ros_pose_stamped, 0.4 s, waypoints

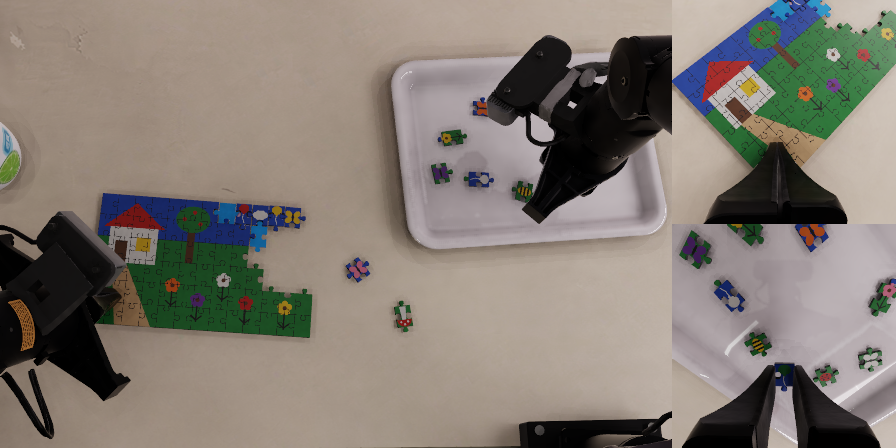R 284 -280 42, 0 0 -100, 77 -64 0, 13. L 150 136 15, 33 -41 -85, -74 -67 3, 0. Camera -6 4 836, 28 -9 -96, 2 -100 9
right_pose: {position: {x: 0.2840, y: -0.2802, z: 0.0416}, orientation: {x: 0.906, y: 0.423, z: -0.002, w: 0.001}}
right_gripper: {position: 0.0133}
left_pose: {position: {x: 0.1496, y: 0.1364, z: 0.0153}, orientation: {x: 0.881, y: -0.386, z: 0.244, w: 0.125}}
left_gripper: {position: 0.0000}

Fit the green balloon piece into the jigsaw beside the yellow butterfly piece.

right_pose: {position: {x: 0.2553, y: -0.1170, z: 0.0579}, orientation: {x: 0.975, y: 0.221, z: 0.003, w: -0.002}}
right_gripper: {position: 0.0063}
left_pose: {position: {x: 0.1449, y: 0.1424, z: 0.0103}, orientation: {x: 0.886, y: -0.387, z: 0.228, w: 0.118}}
